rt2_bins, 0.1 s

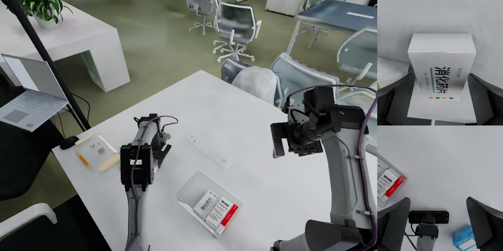R 271 -269 309, 45 1 -90, 3 -100 0, 83. L 449 232 23, 2 1 -100, -45 -89 -2, 77. Camera -96 73 837, 70 -2 -72, -4 -100 -1

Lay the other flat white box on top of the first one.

0 128 128 128 128 128 128 10 128 128 128 128 128 128 66
